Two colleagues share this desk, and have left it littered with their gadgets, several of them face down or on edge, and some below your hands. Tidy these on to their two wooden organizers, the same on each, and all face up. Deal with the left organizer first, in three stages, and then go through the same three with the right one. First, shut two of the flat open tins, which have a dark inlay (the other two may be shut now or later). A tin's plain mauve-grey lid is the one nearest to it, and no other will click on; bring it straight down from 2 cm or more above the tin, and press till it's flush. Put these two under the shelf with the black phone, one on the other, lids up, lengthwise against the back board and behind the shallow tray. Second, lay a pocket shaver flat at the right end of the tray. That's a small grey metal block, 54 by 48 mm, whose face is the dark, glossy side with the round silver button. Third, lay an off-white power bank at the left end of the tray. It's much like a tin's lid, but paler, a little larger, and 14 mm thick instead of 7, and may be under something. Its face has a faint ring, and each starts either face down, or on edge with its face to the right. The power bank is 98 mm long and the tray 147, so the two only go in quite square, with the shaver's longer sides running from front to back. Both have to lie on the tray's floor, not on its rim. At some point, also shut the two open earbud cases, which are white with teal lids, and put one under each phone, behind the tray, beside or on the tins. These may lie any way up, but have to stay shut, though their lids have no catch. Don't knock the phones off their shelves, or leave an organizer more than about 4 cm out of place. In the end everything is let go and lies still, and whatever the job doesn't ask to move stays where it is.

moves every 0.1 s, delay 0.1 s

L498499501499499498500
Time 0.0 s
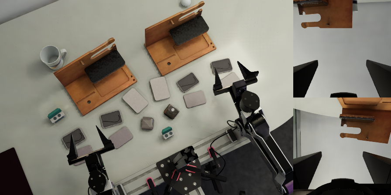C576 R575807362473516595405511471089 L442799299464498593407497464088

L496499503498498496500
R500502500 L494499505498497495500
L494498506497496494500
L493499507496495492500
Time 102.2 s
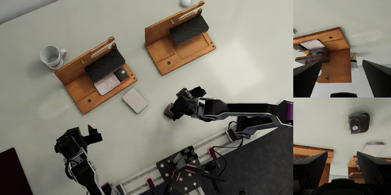C576 R529833332464584541427502432064 L434814302480571568404498473074

R499529471495487497500
R501530485498493498500
R504521494499497497500
R504511496499498497500
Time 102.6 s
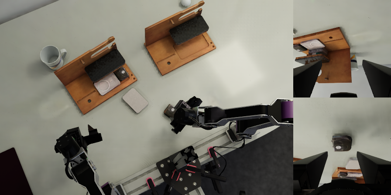C576 R528842323460586531438499422064 L434814302480571568404498473074

R501503498
hold
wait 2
R496505502 L504500506498499497500
R491509506 L508500513496498493500
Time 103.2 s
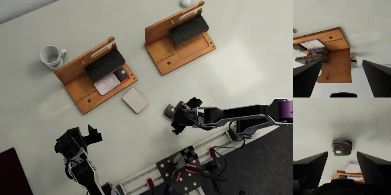C576 R528843322460587530439499421064 L434814302480571567404499473074

R489514509 L516501526491497486509
R489517511 L522502534487495482509
R493516508 L528506540484495482506
R498516504 L531509541483495484500
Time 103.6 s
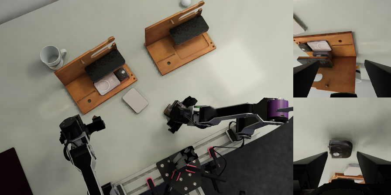C576 R524848325460587529440499420064 L441815311491582556408514464082

R500510502500501499495 L536515541482494487500
R502506501500501498495 L539519540481493490500
R501502501500501499460 L545525536481494493500
R500501501500501500460 L549529535481494495500
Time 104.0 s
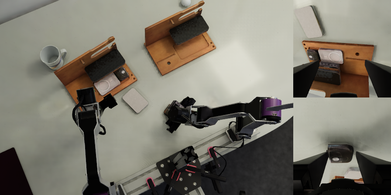C576 R524852325461587529439500420054 L455820325502594534416521449083

R500500501500501500460 L553534528481493498500
R500500502500501500460 L554537524481493501500
R500489501500500500460 L551539517483495503500
R500478501 L547539514486495504500
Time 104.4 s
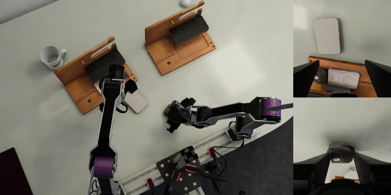C576 R524852325462588529439500421048 L475832334502599510424508435083

R502470508500502501490 L531538508491497503500
R499465515501503504490 L516536505495500502500
R505469528501505503490 L504521501
R509473537500507503490 L501508500
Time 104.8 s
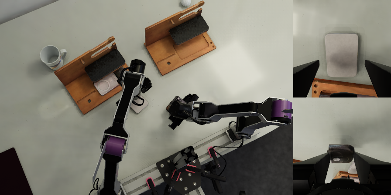C576 R526843329464588530438501422048 L486846337499600498426498433083

R513477545500509502490
R515480547501509502490
R517486549501510502490
R518490549501510502490
